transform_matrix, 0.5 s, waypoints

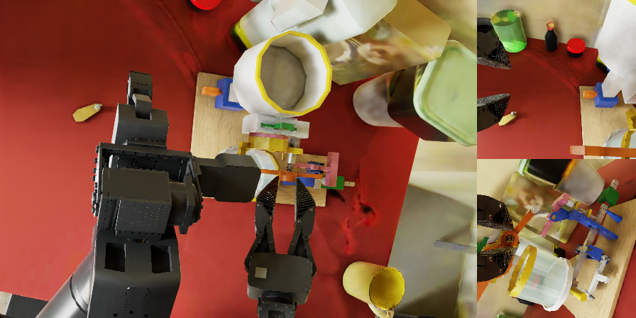R 440 5 200, 91 -3 -42, -17 89 -43, 24. L 493 244 162, 52 3 -86, -84 -19 -51, 35. Camera 366 336 868, 12 -35 -93, 28 -89 37
right matrix: -0.380 -0.170 0.909 0.440 -0.459 0.888 -0.025 0.005 -0.803 -0.427 -0.415 0.200; gripper: 0.024
left matrix: 0.181 -0.837 0.517 0.493 -0.981 -0.191 0.035 0.244 0.070 -0.513 -0.855 0.162; gripper: 0.035

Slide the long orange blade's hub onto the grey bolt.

right matrix: -0.379 -0.165 0.910 0.446 -0.453 0.891 -0.027 0.004 -0.807 -0.423 -0.413 0.202; gripper: 0.000
left matrix: 0.181 -0.836 0.518 0.493 -0.981 -0.191 0.035 0.244 0.070 -0.514 -0.855 0.162
